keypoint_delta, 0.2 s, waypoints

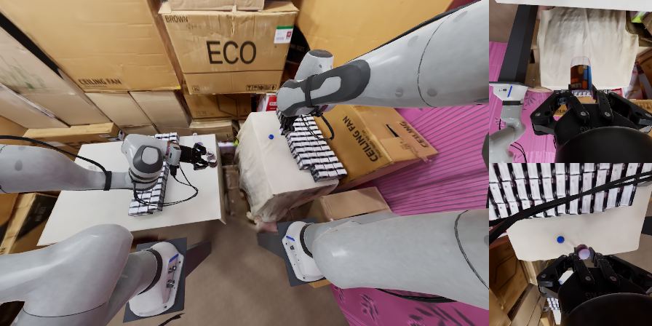R 234 535 459, 1 100 1, 8 0 -100, 31. L -121 632 331, 81 56 14, -17 0 99, 47. Camera 904, 7 89 45, 100 -7 0

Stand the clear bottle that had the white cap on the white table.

R500519499500500470495500530 L478517498508499462495499541
